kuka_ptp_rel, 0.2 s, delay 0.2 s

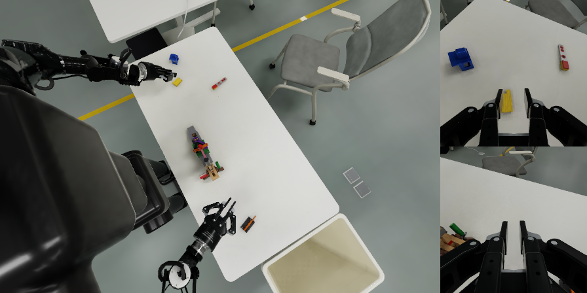R joints 9 -50 7 103 41 27 39, 291 -203 191, 83 37 -42, 43 -90 5, 17. L joints 9 37 -65 -78 -73 8 -8, 322 457 92, 71 14 -69, 36 -91 18, 34. Camera 280 -142 846, 11 21 -97, 89 -46 0

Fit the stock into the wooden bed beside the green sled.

R: GRIP(16.8)
L: PTP_REL {A1 -4.40, A2 -1.16, A3 -0.52, A4 5.16, A5 -1.67, A6 3.31, A7 -2.79}
L: GRIP(34.4)
